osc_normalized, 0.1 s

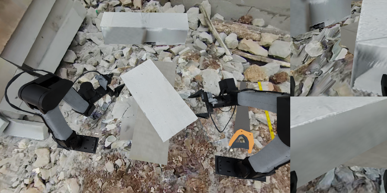R 264 -175 138, -18 92 -35, 98 18 -3, 98. L 364 254 144, 79 -56 -25, -57 -82 2, 98. Camera 52 -3 831, 32 11 -94, 14 -99 -7

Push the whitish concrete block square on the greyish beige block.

[-0.004, 0.016, -0.007, 0.008, 0.005, 0.016, -1.00, 0.006, 0.005, 0.011, 0.002, -0.002, 0.004, -1.00]
